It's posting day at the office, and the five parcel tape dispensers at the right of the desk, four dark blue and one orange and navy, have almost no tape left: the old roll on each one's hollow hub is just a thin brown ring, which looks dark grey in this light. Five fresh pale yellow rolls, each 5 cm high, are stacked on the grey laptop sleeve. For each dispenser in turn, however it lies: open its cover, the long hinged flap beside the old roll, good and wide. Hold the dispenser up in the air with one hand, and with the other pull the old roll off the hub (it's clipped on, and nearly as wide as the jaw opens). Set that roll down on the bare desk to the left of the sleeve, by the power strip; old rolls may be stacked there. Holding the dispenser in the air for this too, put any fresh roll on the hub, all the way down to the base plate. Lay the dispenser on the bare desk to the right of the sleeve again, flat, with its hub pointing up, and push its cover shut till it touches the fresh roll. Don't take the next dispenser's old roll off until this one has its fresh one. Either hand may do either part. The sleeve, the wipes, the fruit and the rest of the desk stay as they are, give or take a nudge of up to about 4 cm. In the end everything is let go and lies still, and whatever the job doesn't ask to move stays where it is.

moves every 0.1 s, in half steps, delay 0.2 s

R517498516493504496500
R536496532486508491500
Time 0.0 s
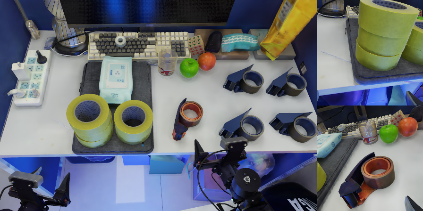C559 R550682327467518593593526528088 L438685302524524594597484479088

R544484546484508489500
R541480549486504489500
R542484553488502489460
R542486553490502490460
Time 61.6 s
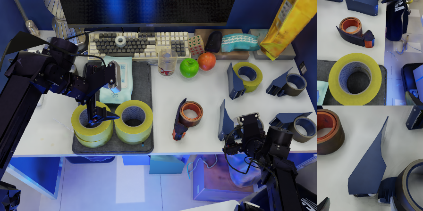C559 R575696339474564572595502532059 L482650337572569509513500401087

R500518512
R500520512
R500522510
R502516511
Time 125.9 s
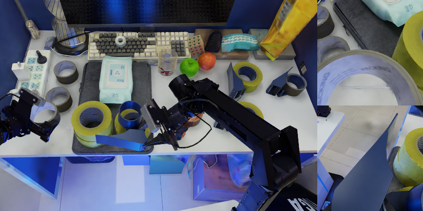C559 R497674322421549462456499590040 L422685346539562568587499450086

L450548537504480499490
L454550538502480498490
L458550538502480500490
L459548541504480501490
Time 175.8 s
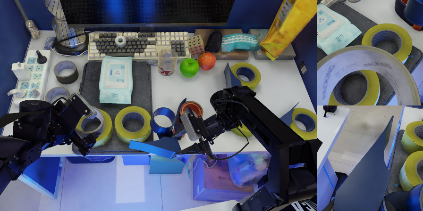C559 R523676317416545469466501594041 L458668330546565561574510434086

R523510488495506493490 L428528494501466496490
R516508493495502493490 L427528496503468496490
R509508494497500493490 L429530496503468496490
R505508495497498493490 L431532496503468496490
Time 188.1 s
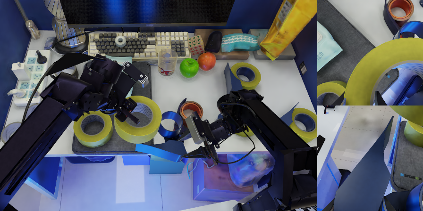C559 R526677315417548471469505595041 L490654338535585541574502432027

L519480469505508497490
L517478475505506495490
L514478480507504495490
L513478484507504495490
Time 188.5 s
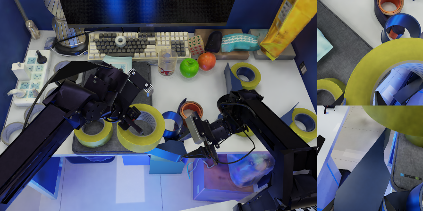C559 R526677315417548471469505595041 L492655333534586538571503430027

L515476487506504493490
L515476487506504493490
L515478485506504493490
L513476486506504493490
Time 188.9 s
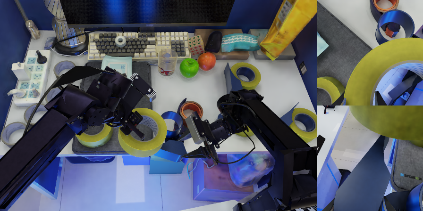C559 R526677315417548471469505595041 L493656330534586538570504429027

L509474494506504493490
L506474499506502493490
L506476499506502493490
L506476499506502493490
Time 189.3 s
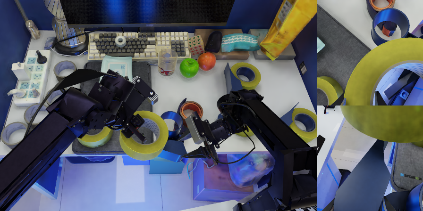C559 R526677315417548471469505595041 L494656329534586538569504428027

L506476499506502493490
L506478499505502495490
L507484497503502495490
L505492497
L502498498
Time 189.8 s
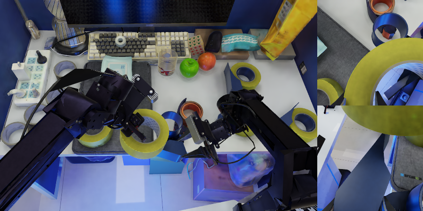C559 R526677315417548471469505595041 L494653329536584540569504428027

hold
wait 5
L510508520499500496490
L521516539498500491490
L529524557496500487490
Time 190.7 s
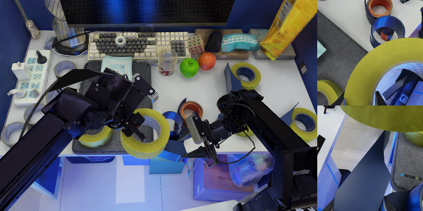C559 R526677315417548471469505595041 L495653329538584539569502427027

L530524563496500487490
L532520564495500485490
L534520562495502483490
L535520558495502483490
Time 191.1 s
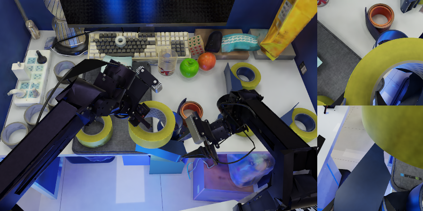C559 R526677315417548471469505595041 L500658341544582537569495428027

L535522558493500482490
L534524544495500485490
L533530529495500485490
L533532509496502489490
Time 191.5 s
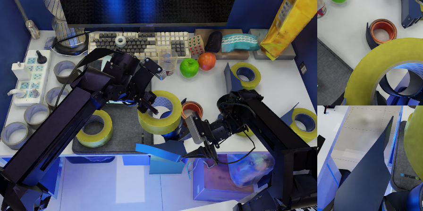C559 R526677315417548471469505595041 L506663352551578535568487428027

L533534497498502491490
L529532489497502495490
L525522489
L524506493
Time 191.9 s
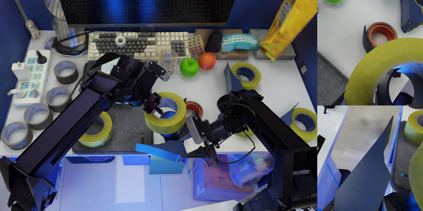C559 R526677315417548471469505595041 L510672352554578532568483428027

L522502490
R498496502 L516498493
R498496502 L509502496504498503490
R498496502 L504508501506498509490
